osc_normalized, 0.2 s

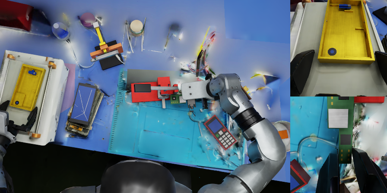R 282 -157 58, -5 30 -95, 99 10 -2, 16. L 217 373 127, 85 -17 -49, -20 -98 0, 81. Camera 159 8 873, 14 0 -99, 4 -100 1

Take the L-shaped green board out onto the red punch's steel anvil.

[0.024, 0.033, -0.003, 0.000, 0.000, 0.000, 1.00, 0.000, 0.000, 0.000, 0.000, 0.000, 0.000, -1.00]
